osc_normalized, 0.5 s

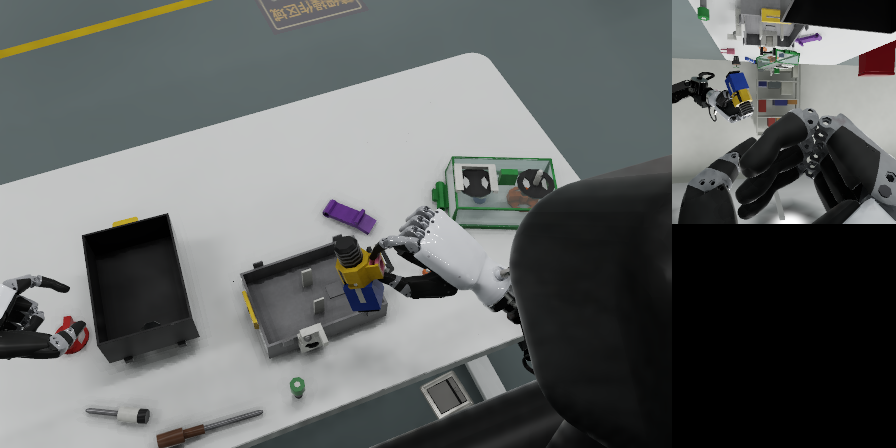R 365 -51 207, 17 97 -19, 45 9 89, 21, tips -67 116 185, -76 163 204, -73 119 151, -92 124 140, -112 129 130. L 438 321 243, 14 -95 -28, 99 15 -1, 49, tips 48 106 185, 51 189 195, 53 126 143, 74 131 135, 94 134 126. Camera -26 173 968, 51 -22 -83, -39 -92 0

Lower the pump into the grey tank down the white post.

[0.138, 0.093, -0.168, -0.521, 0.059, 0.181, 1.00, 0.000, 0.000, 0.000, 0.000, 0.000, 0.000, 0.000, 0.000, 0.000, 0.000, 0.000, 0.000, 0.000, 0.000, 0.000, 0.000, 0.000, 0.000, 0.000, 0.000, 0.000, -0.20, 0.000, 0.000, 0.000, 0.000, 0.000, 0.000, 0.000, 0.000, 0.000, 0.000, 0.000, 0.000, 0.000, 0.000, 0.000]
